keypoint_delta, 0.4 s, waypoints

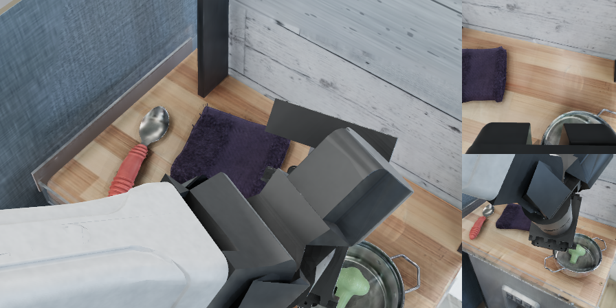R 63 550 269, 27 76 59, 91 -1 -41, 5. Camera 588, 0 81 58, 100 0 0

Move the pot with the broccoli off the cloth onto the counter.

R500511498498504493490505497
